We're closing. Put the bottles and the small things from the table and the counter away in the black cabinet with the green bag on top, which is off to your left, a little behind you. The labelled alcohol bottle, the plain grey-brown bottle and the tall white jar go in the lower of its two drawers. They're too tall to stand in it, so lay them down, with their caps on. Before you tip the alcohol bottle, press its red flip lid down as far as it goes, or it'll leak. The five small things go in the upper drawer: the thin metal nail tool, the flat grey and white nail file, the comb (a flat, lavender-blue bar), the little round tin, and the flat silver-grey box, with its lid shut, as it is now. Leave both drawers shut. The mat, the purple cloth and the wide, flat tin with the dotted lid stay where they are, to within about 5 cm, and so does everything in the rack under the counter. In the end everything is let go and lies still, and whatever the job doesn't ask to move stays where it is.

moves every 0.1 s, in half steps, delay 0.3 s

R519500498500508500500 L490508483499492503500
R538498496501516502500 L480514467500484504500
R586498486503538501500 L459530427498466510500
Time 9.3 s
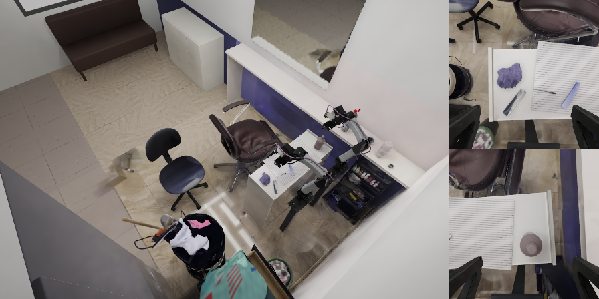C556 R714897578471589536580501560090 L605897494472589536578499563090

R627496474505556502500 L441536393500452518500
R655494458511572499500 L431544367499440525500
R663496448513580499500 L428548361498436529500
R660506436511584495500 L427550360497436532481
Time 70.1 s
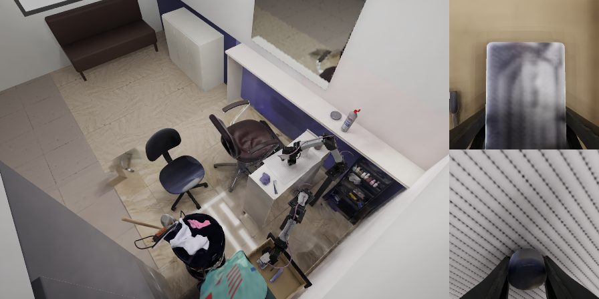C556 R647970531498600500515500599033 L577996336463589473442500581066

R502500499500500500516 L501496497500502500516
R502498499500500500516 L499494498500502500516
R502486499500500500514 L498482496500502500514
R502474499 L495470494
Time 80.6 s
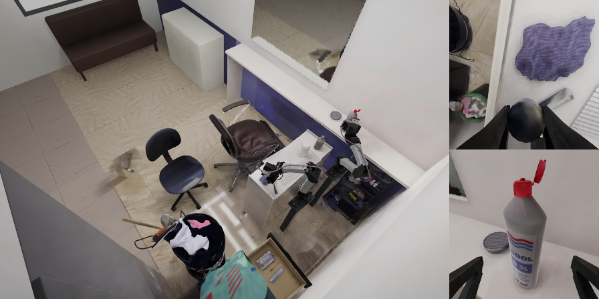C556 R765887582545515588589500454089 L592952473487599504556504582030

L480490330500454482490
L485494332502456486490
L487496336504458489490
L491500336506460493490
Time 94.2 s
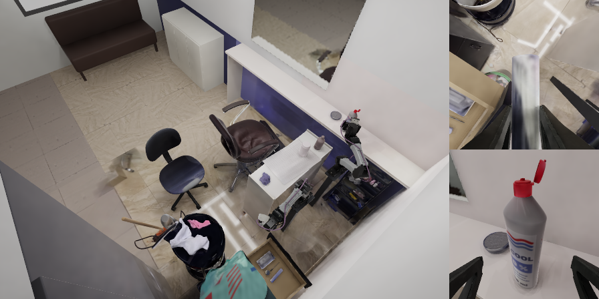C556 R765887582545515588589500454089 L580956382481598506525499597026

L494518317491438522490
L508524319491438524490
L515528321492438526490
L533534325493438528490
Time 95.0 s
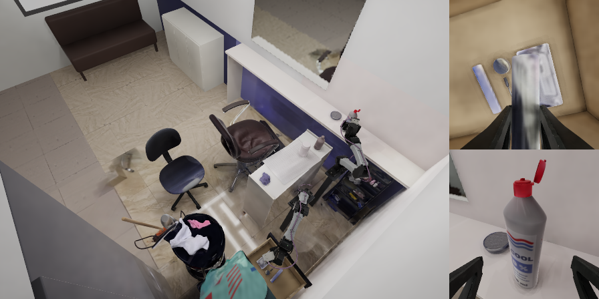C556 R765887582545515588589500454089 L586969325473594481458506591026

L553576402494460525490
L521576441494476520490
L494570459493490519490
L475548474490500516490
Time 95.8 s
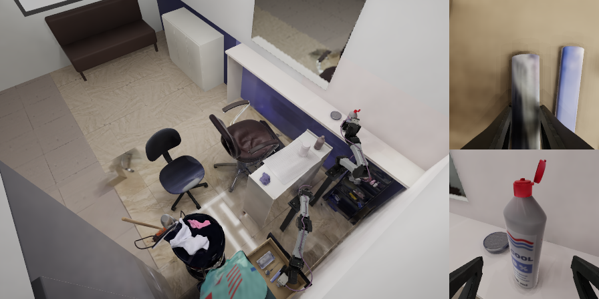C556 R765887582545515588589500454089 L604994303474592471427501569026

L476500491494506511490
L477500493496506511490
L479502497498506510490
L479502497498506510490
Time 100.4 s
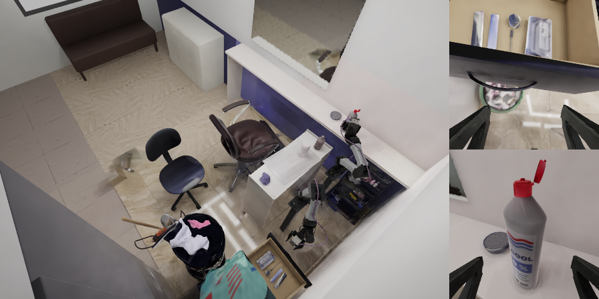C556 R765887582545515588589500454089 L619970359442572461435489575070

L419512463478504501500
L436492444480498505500
L445476431480494509500
L451480433485494509500
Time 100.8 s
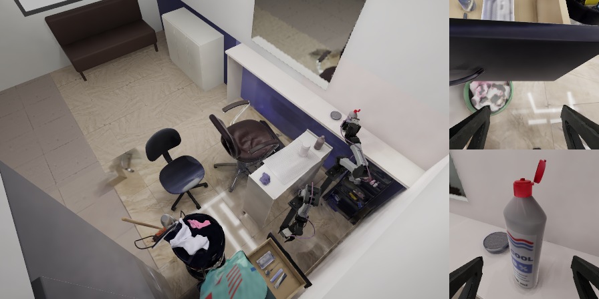C556 R765887582545515588589500454089 L607981373440572466446495584070

L440488438487496515500
L423490439486498518500
L398486424481498526500
L367468401471502536500
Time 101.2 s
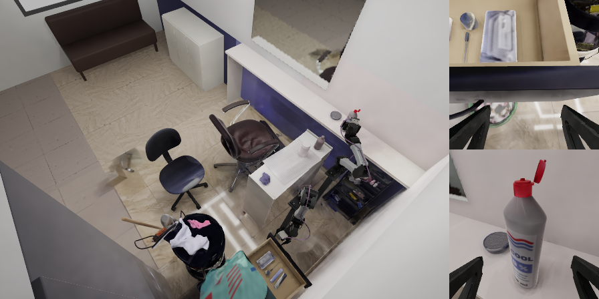C556 R765887582545515588589500454089 L600980366440570461445500584070

L346448380463502544500
L335432370457500549500
L338424371453500551500
L342422375453500551500
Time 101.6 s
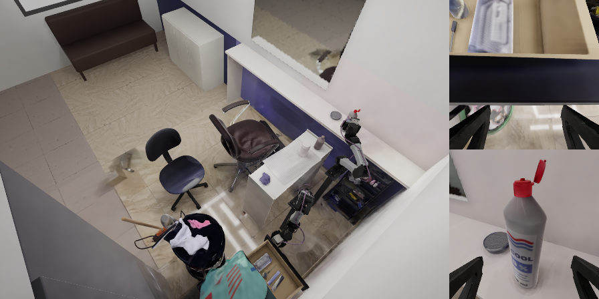C556 R765887582545515588589500454089 L588988359438569462444496583070

L362422390456500547500
L379422402459500544500
L400424419463500539500
L412432431468500535500
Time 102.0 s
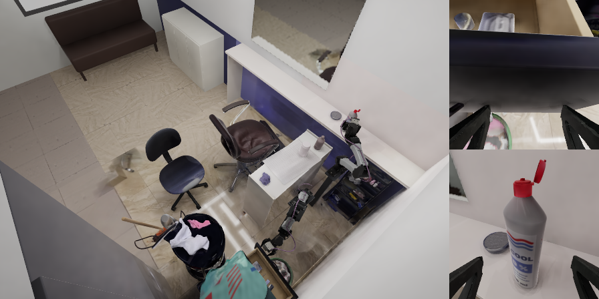C556 R765887582545515588589500454089 L570988346431557456444496583070

L428436445472502529500
L437440455476502524500
L446442461477502522500
L451448466480502518500
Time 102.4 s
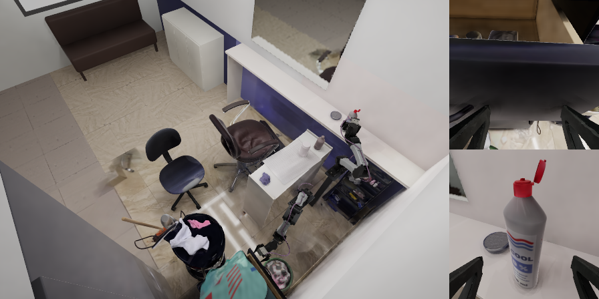C556 R765887582545515588589500454089 L558986337426545451444497582070

L452454469482502517500
L453456471483502517500
L454458473485502516500
L454460473484502514500
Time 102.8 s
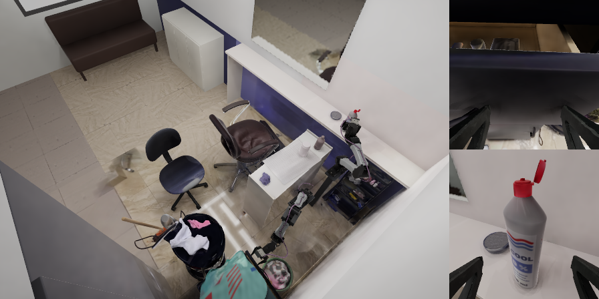C556 R765887582545515588589500454089 L553984333424541449443498582070

L460460477484502514500
L463460478484502514500
L467462482484502514500
L471464485484502514500
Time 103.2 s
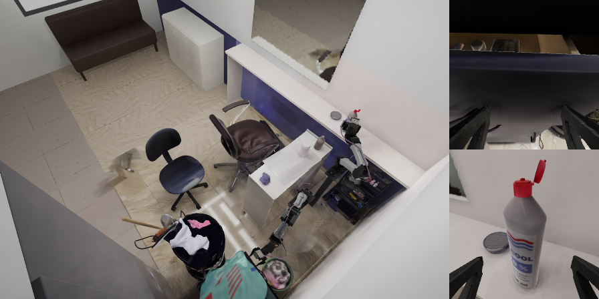C556 R765887582545515588589500454089 L550983331424541449443498582070

L473464486484502514500
L473464486485502516500
L473464486485502516500
L473464486484502514500
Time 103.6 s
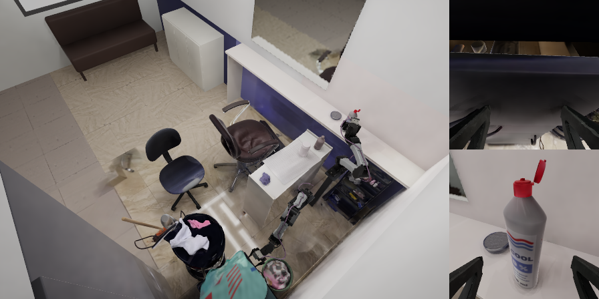C556 R765887582545515588589500454089 L549983330424541449443499582070

L477464489486502513500
L481464491486502513500
L486466493488502512500
L489472494491502509500
L491476495492502506500
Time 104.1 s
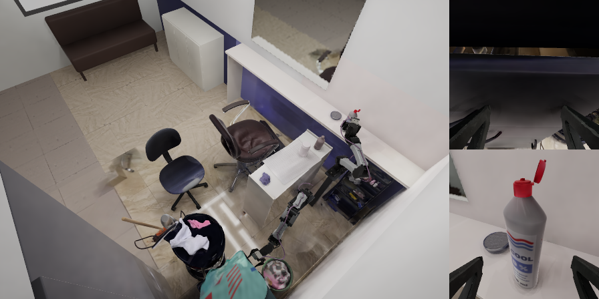C556 R765887582545515588589500454089 L547982329424538448443499582070

L492480497494502505500
L504474503494502505500
L514470511494502505500
L538472520502498510500
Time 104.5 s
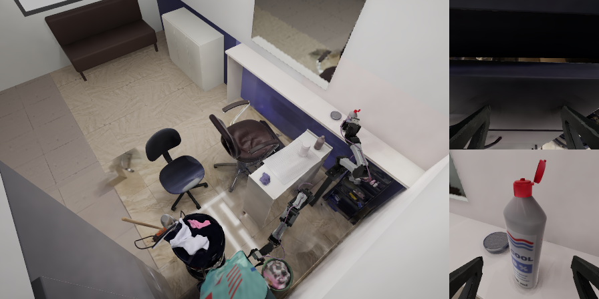C556 R765887582545515588589500454089 L547981328423536447443499582070

L564480527513494514500
L579510509542482529500
L587534483566470542500
L596568459588460556500
L600610459607456563500
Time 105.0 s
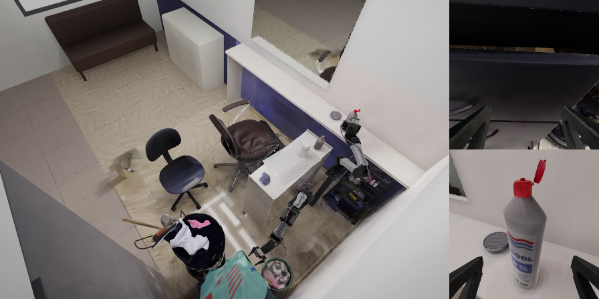C556 R765887582545515588589500454089 L550981333422533447443495582070

L598648469621456565500
L595654475628456566500
L588638476625456567500
L585628473623456568500
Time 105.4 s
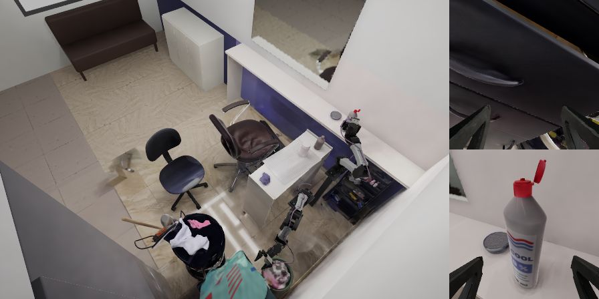C556 R765887582545515588589500454089 L565990324424531443436445554070

L571612486605464554500
L559602503590472542500
L535578519565484525500
L524558522545492512500
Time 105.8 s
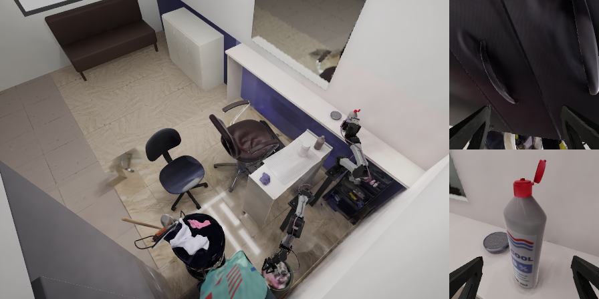C556 R765887582545515588589500454089 L575999316425533442453412511070

L515546526532498503500
L516544524524500500500
L517542523521500497500
L517542523520500495500
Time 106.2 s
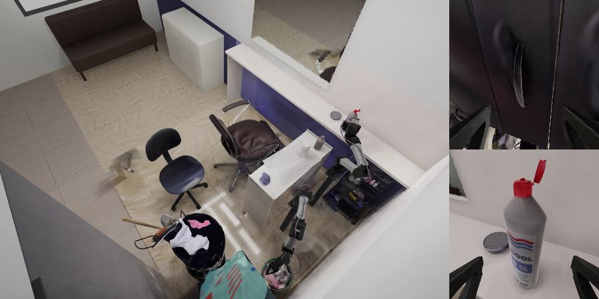C556 R765887582545515588589500454089 L580999314425535443468407485070

L515542522517502494500
L512536521515502495500
L510528517509500496500
L510518511505500497500
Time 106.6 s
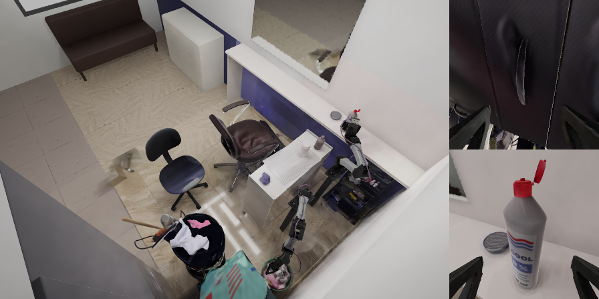C556 R765887582545515588589500454089 L579999315425537445469407481070

L507508501
L505498496
L502494495
L497492495
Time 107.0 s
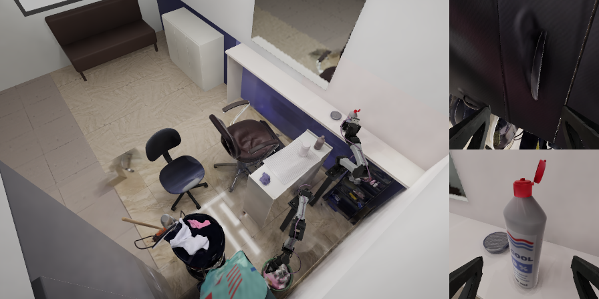C556 R765887582545515588589500454089 L581999318425542449467409475070

L496492495
L496492495
L496492495
L496492495
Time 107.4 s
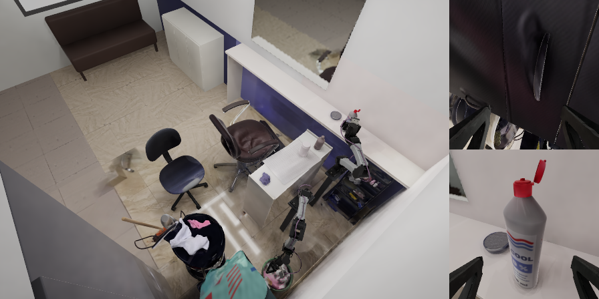C556 R765887582545515588589500454089 L581999318425542448467409475070

L496492497
L496492497
L496492497
L498492496
L498494496
L498494496
L498494496
L498494496
L498496496
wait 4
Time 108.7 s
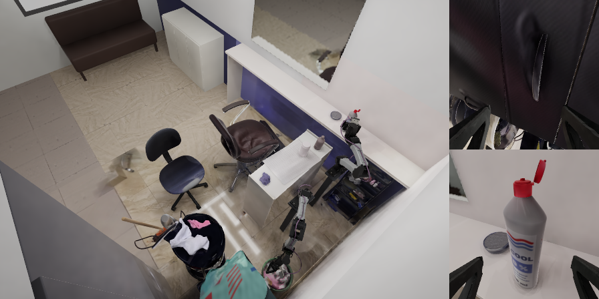C556 R765887582545515588589500454089 L581999318425541448467409476070

hold
L491504495
L481508489
L464520475
L452542474505496497500
L449564480513496494500
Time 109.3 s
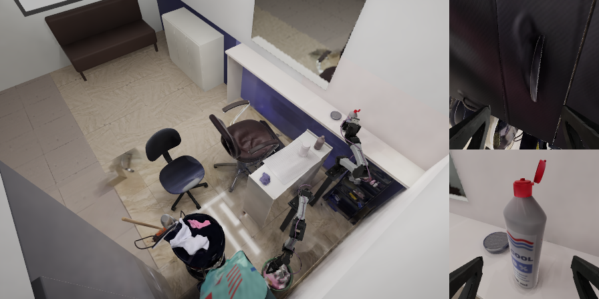C556 R765887582545515588589500454089 L581999316425540447467408477070

L455576488517494494500
L469574490519494493500
L482570491519492493500
L495562498517492494500
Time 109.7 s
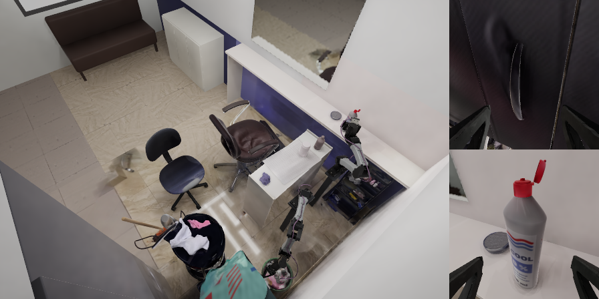C556 R765887582545515588589500454089 L570999309423535446469406484070

L499554503517494494500
L504548509515494495500
L505540511513496494500
L506536513511496495500
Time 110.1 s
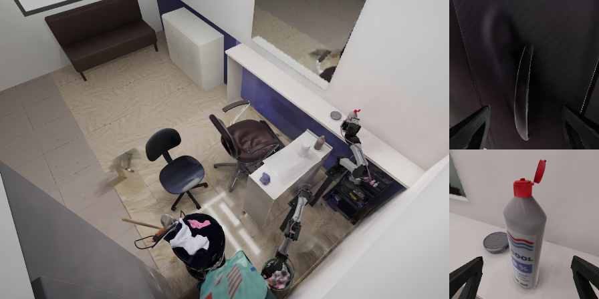C556 R765887582545515588589500454089 L567999306424536446469407482070

L506534513511496495500
L505532511509496496500
L505530511509496496500
L505528511510496498500
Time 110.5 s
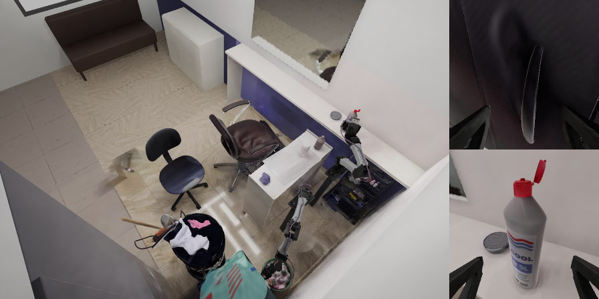C556 R765887582545515588589500454089 L567999306425538446468407480070

L503520507508498498500
L502510504
hold
L499496498
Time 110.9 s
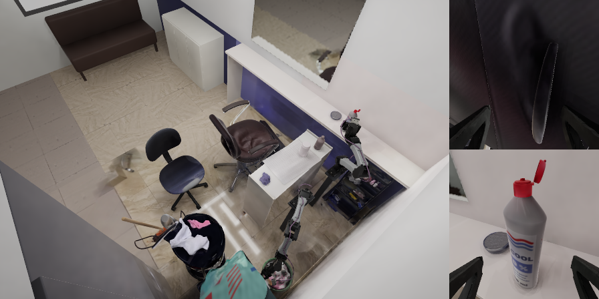C556 R765887582545515588589500454089 L567999307426540447467409477070

L499494498
L499494498
L499494498
L499494498
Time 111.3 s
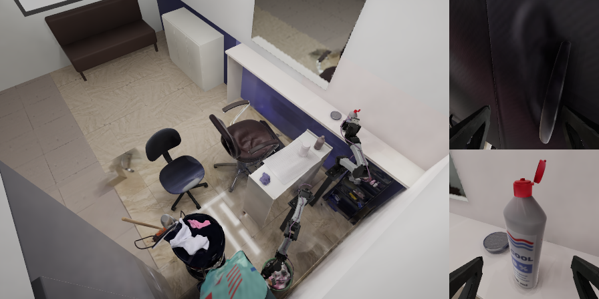C556 R765887582545515588589500454089 L567999307426542447467409475070

L499496498
L499494498
L499496498
L499496498
L499496498
L499496498
L499496498
L499496498
L499496498
L499496498
L498494496498500501460
L497492495498500501460
L495488494500500500460
L500502500506498495470
L498502501508498494478
L500506500512496492488
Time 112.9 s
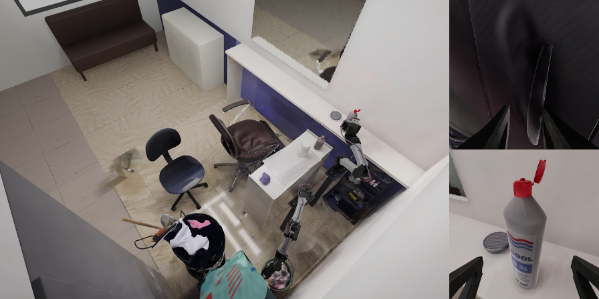C556 R765887582545515588589500454089 L566999306425538446469407479027

L500504500513496494488
L497504499513496494488
L497504499513496494490
L497504499512496492490
L497504499512496492490
L498504501512496492490
L500504500513496494490
L500504500513496494490
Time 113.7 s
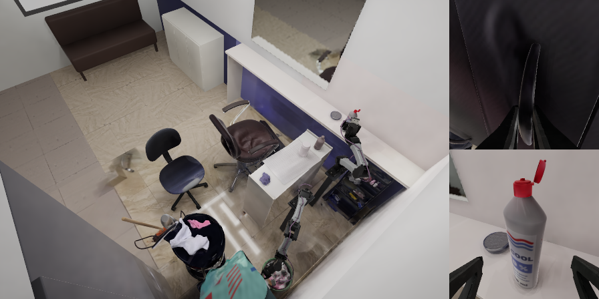C556 R765887582545515588589500454089 L565999305424536446469407481013

L498504501514496496490
L498504501512496497490
L498504501512496497490
L504504505512496497490
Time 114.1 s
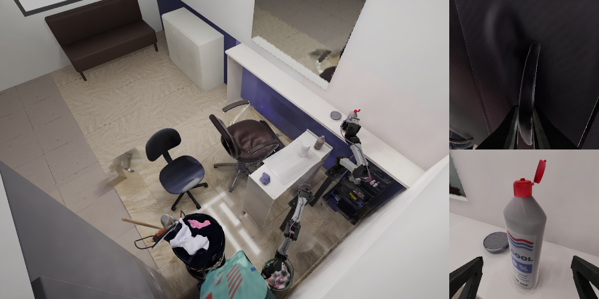C556 R765887582545515588589500454089 L565999305424537446468407481013

L511504508512496497490
L536504525512496497490
L562506542512496497490
L588506565512498501490
L604504579511502504490
L616504587510504506490
L620504590510504506490
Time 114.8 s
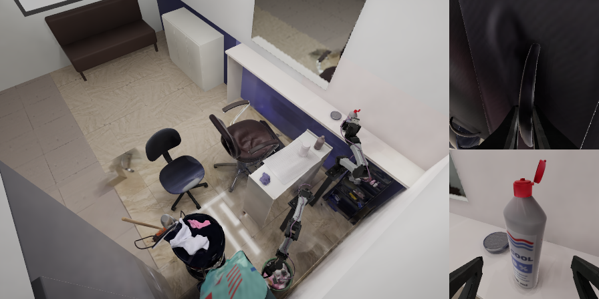C556 R765887582545515588589500454089 L571999309427540444465409480013

L620504590508504507490
L620504591510504506490
L620504591510504506490
L620504590508504507490
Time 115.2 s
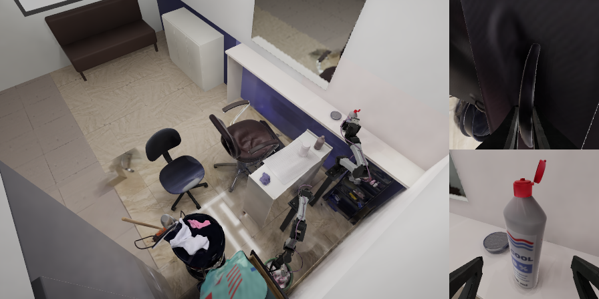C556 R765887582545515588589500454089 L588999321428541444464409479013

L604502579508504507490
L588502569510504506490
L568502554510502506490
L554502545510502506490
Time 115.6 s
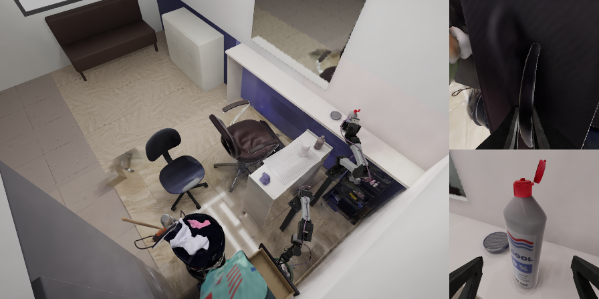C556 R765887582545515588589500454089 L607999334428541444464409479013

L538502533510502506490
L528502527510502506490
L520502519510502506490
L515502517510500506490
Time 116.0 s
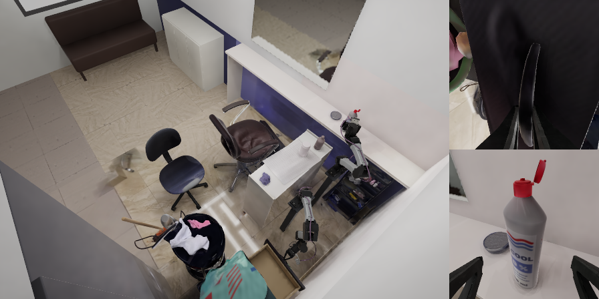C556 R765887582545515588589500454089 L617999341427540445465409480013

L515500517509500505528
L517498518509500505528
L532490529509500505523
L539478537506502504500
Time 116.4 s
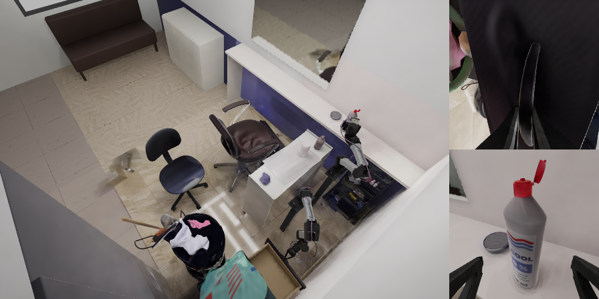C556 R765887582545515588589500454089 L618999342427540445465409480015

L541470536
L537464527497506504500
L518470516495508503500
L504480514496508502500
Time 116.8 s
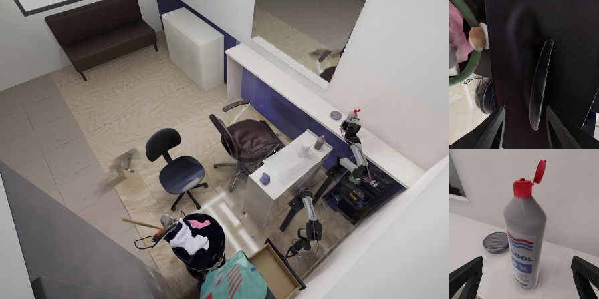C556 R765887582545515588589500454089 L623999346428543446467409473040

L496486511498508501500
L496488511498506501500
L495488509498506501500
L496488506498506501500
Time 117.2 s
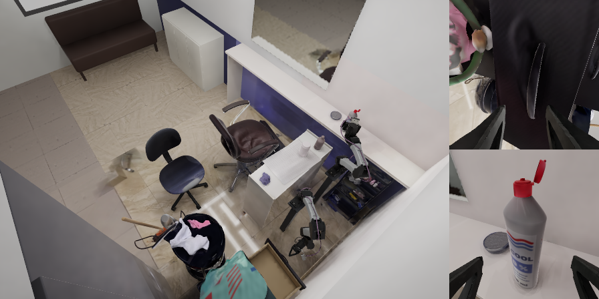C556 R765887582545515588589500454089 L628999348428542445467409474040

L497488504
L498492501
hold
L502502504
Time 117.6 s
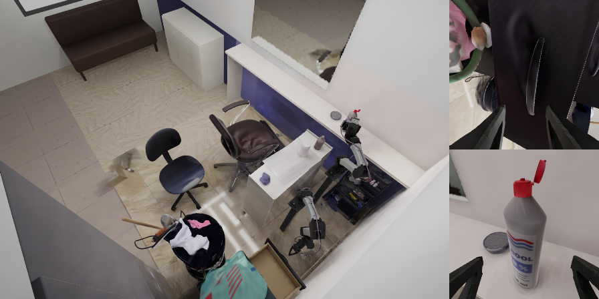C556 R765887582545515588589500454089 L627999349427541446467409475040

L502504504
hold
hold
hold
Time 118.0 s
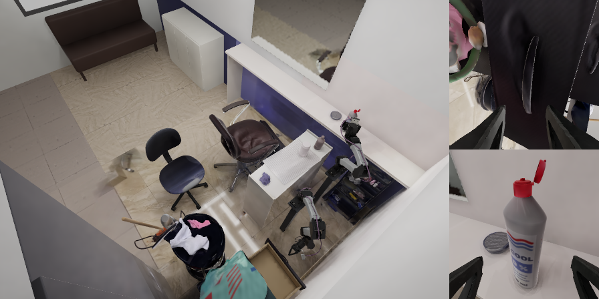C556 R765887582545515588589500454089 L627999349426541447467409476040

L499496507508502498500
L493490514516504497500
L481468535534510493500
L470450554549516490500
L458438588560524487500
L444440621570532485500
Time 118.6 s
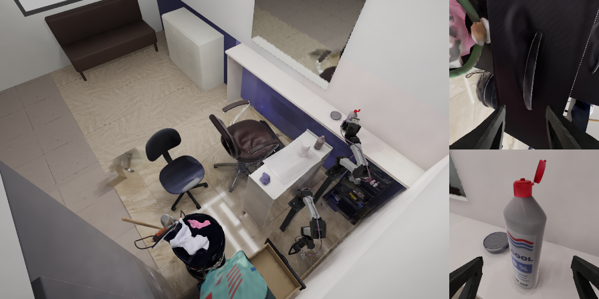C556 R765887582545515588589500454089 L627999350425544450466410471040

L436450660577536481500
L436454683581538480500
L438452697578540479500
L445446698575542476500
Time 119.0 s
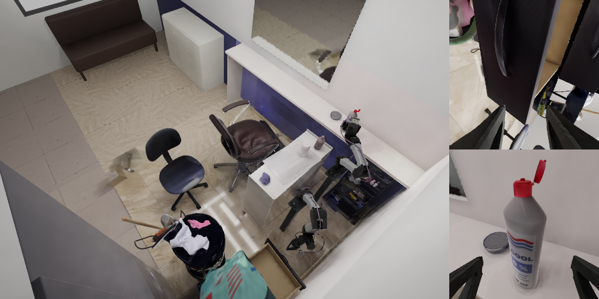C556 R765887582545515588589500454089 L620998359423556470458419459040

L453440697570544474540
L459434696566546471540
L470432700560548467531
L480428702558548464511
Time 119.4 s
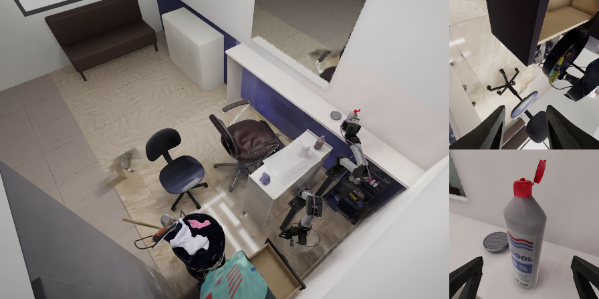C556 R765887582545515588589500454089 L607986383424565506441437450049

L492424698552550460506
L503422695548550457500
L516420689543552451500
L523416681538554449500
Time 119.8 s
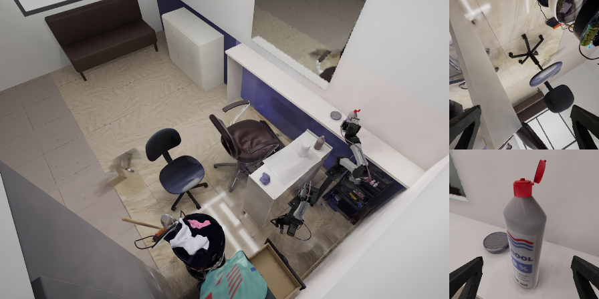C556 R765887582545515588589500454089 L598973410438568540422453459089

L538414679530554446500
L549412676525556446500
L565412671516558444500
L573412665509558445500
